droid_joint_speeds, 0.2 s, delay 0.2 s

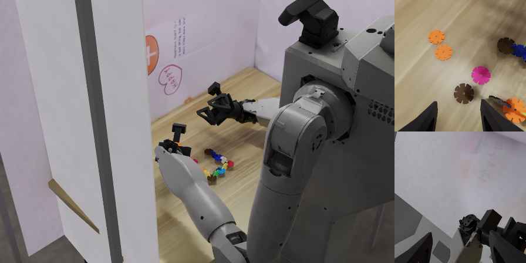R joints -3 -28 27 93 -86 -32 53, 495 -33 211, 23 85 47, 51 31 -81, 59. L joints -2 20 -13 -108 -22 39 62, 505 89 70, 33 -61 -72, -88 -47 -1, 45. Camera -574 1246 1542, 50 -57 -65, -76 -65 0

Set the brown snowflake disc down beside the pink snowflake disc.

[0.00, 0.00, 0.00, 0.00, 0.00, 0.00, 0.00, 0.33, -0.01, -0.05, 0.09, -0.02, -0.12, -0.02, 0.10, 0.49]
